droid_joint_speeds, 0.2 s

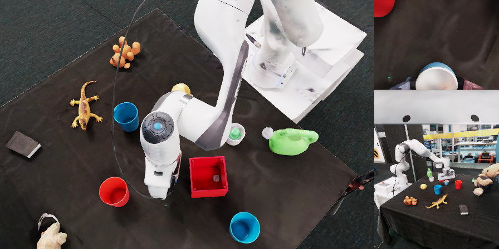R joints -17 24 27 -111 -14 133 -67, 612 85 51, 1 0 -100, -77 -64 -1, 59. Camera 739 318 851, -30 -33 -89, -74 67 0

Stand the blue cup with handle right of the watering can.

[-0.06, -0.22, 0.07, 0.02, 0.14, -0.21, -0.06, 0.35]
